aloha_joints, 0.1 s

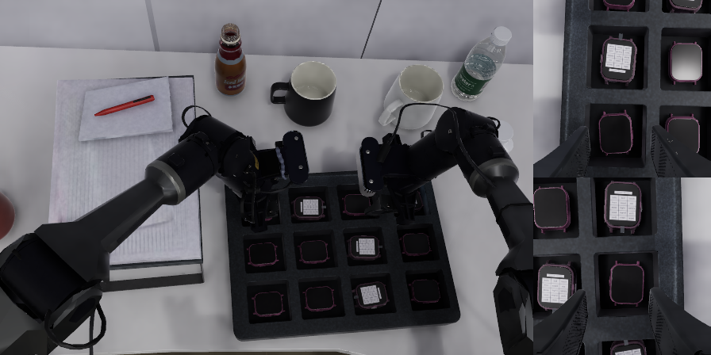R joints 3 103 -75 24 66 -99, 342 -194 88, -2 37 -93, 100 5 0, 47. L joints -41 114 -94 -12 58 45, 330 -25 93, 7 -34 -94, -99 -14 -2, 46. Camera -14 21 933, 41 -5 -91, 1 -100 6
[-0.712, 1.997, -1.647, -0.216, 1.021, 0.791, 0.46, 0.058, 1.800, -1.317, 0.413, 1.153, -1.734, 0.47]

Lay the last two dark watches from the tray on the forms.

[-0.693, 2.011, -1.622, -0.220, 0.996, 0.816, 0.47, 0.073, 1.833, -1.345, 0.432, 1.140, -1.741, 0.47]
